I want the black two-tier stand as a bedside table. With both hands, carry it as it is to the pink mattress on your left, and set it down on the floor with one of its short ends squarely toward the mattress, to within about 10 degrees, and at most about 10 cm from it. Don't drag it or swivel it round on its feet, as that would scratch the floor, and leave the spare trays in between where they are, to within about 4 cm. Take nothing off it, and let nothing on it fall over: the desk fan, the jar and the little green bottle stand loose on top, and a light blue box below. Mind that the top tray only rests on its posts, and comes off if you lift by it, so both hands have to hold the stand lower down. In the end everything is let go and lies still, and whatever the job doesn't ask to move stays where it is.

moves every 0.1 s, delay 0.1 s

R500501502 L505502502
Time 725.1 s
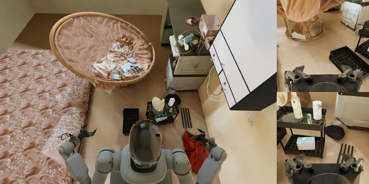C558 R625821349471559575594501535097e594793222 L398818356534557575591499459097e426796230

R500502505500499500500 L511504504
R500504511500497500493e520490501 L525509510501500500493e503493488
R500505515500495500493e527487504 L536513515501501500493e505492486
R500510518499493500491 L552520516500502499491
R500510523500492500495 L559521521501501499495
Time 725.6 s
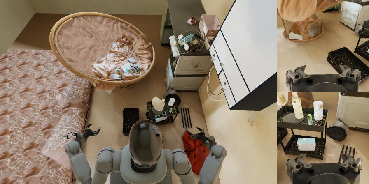C558 R625822354468559574592501540091e600790224 L409823360534556575591499459090e429795227

R499510526500492500494 L564520525502502499494
R500511526500492500495e533490522 L564519526e513504500
R499512525500491500493e534487523 L564520526502501499494e507501499
R500513524499491499495 L565522523501502498495
R499512525499491500494 L565522523501502498493
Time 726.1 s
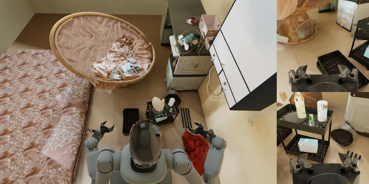C558 R625827366457559569585500552082e615788235 L439835371535555576591500459082e438799227

R498512525499490500500 L563520526502501499495e506509512
R498512525500490500494 L563522526502501499494e500509514
R498512525500490500500e527485534 L564523525501503499500
R498514524499489500494e527482537 L563524526501502498494
R499516522498488499495 L562523527
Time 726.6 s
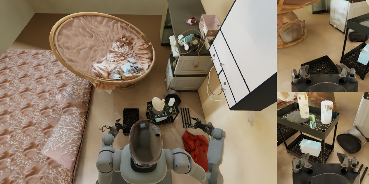C558 R624833379445558561574500567074e627785252 L470846384536552577590500457073e444805235

R497515522499488499494 L561524527501501498494e503514529
R496516522499487500495 L561523529502502499495e498514533
R495518522499485500494e511488554 L560526529502503500494
R495520521499484500500e506489559 L560525531502502499495
R494522516498483499494 L553523531502501499494e510512540
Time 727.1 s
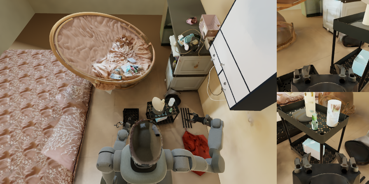C558 R621838391432557545555499584065e634780276 L501857398538548579590500456065e451812250

R491522515498482499495 L547521530502501499495e503510542
R487518512498485500494 L533516524501502500494
R490516506498488500500 L523512518501502499500
R496515497498491499494 L511506513501501499494e489502520
R503514493497494497495 L506505507500501500495e481501517
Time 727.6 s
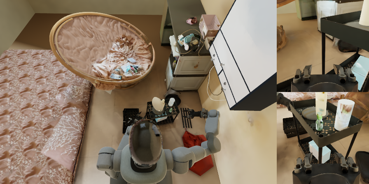C558 R615844399422556526530498595057e633773304 L519863411541544580589499455057e456816266

R503508495497497498500 L502502503
R503504497 L502501500
R503503497
R502500500
hold
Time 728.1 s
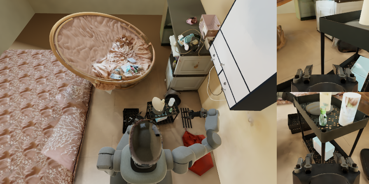C558 R615847397422559521526501597054e634769309 L520864412541544579589500454053e452816270

hold
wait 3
R499501500 L502500504
R497503501 L504500507
R491508502 L509500516
R485512503 L513501522e492500531
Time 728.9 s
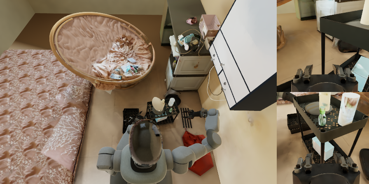C558 R615848399422559522527500596054e633769309 L521865415541545579589500454053e452816274

R480517503 L515502528e491499539
R478518504 L515506529
R476518503500500501490e497503503 L516508526500500500490
R476518503500500501490e497502503 L515510524500500500490e502496533
R484515499499499499478 L509510516499500500479e493495529
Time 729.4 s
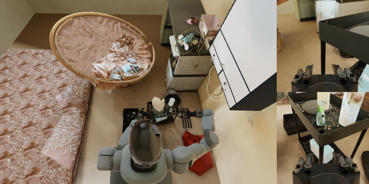C558 R606855401422558523527499596048e632771310 L529866427541544580589500454048e454816288

R488509501499499500483 L504507511500501501484
R493505500499499500460 L502504504500500501460
R496503500500500500468 L502502501500500500468
R498501500500500500481 L503499499500500500481e497499502
R499501500500500500488 L501499500500500500487e496499502
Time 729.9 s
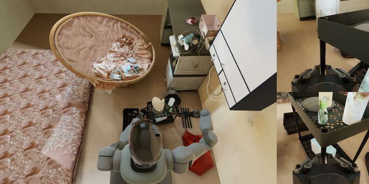C558 R603858402422558521526500596013e631772311 L530868431541544580589500454013e453815295

R499501500500500500488 L501499500500501500487
R498501500500500500488 L501499500500501500487
R498497500 L501496500
R499494500 L501493500
R499487500 L501486500
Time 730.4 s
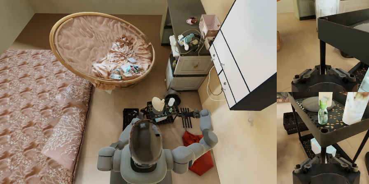C558 R602858401422559521527500596013e631772311 L530868431541545579589500454013e451814296

R500480501 L502478501e483497507
R500480503 L502478503e480496511
R500484504 L502480504
R500490503e505491500 L502487503
R500493503e504492502 L502491503
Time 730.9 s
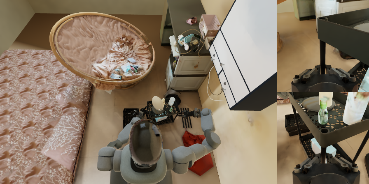C558 R602853401422559521526501596013e634769308 L530863430541546579589500454013e446814298

R500495503 L502493502
R500495503 L502493502
R500495503 L502493503
R500495503 L502493503
R500496503 L501494502
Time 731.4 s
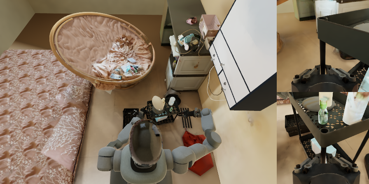C558 R602852401422559521526501596013e635767308 L530863431541546579589500454013e446813298

R499497502 L501495501
R499498501 L501497501
L501498501
hold
hold
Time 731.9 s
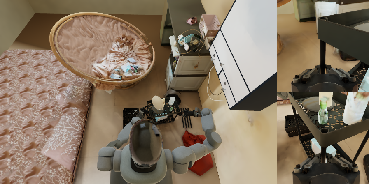C558 R602851401422559521526500596013e635766308 L530861431541545579589500454013e446813299

hold
R500496500 L501495500
R499491500 L501491500
R499479500 L500479500
R498470500 L499469499e485496506
R491460498 L493459497e477495505
R485456495 L488454495
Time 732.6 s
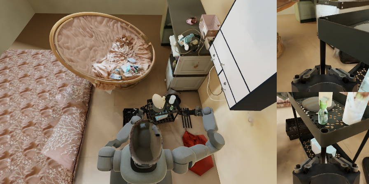C558 R601842401422559521527501596013e638763304 L529853431541545579589500454013e442813299

R474462490 L476461491
R464471485501500500490 L466470487
R450486478500501500490 L454486482500502500490e454489482
R443494475 L448494481e449485478
R438498472 L443498480500502500490
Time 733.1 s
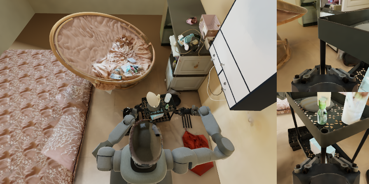C558 R584828396423559524530500595013e645754293 L512839426542544579588500453013e425809294

R438499471500500500490 L444499479
R438500470 L443499479500502500490
R438500470e500508492 L443499479
R437500471500499501490e497514495 L442499480500502500490
R436498473500500501490 L441498482
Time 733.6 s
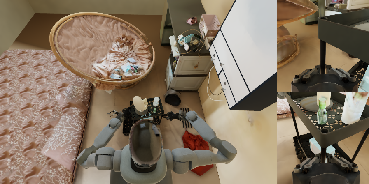C558 R551829384424559526532500595013e646754288 L480839415545545577586499449013e400796279

R435497473 L441497482e473473470
R435499472500500501490 L441499481500501501490e477473471
R435500471 L441500481
R434499470e483537507 L441500481500502500490
R434499471501499501490e478543508 L440501480
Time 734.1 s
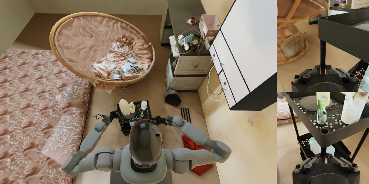C558 R524829374425560528535500594013e642763290 L453838408547544576585500448013e387782268

R432496472 L439500481
R432495472501500502490 L439501481499501501490e490477482
R432496471 L439502480e494482484
R431496471500500502490 L439502480499501500490
R431495471 L439502481
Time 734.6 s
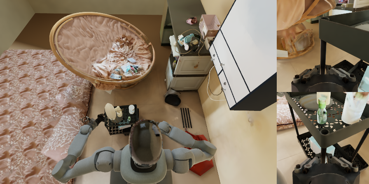C558 R491829363426560531538500593013e627783300 L421838398549544575584500445013e380768259

R431495470 L439501480499501500490
R433496470501498502490 L440502479
R432498468501499502490 L440503478499502501490e500498497
R431497469e440513542 L440502479e501502501
R432498470501499502490e436514534 L440503480
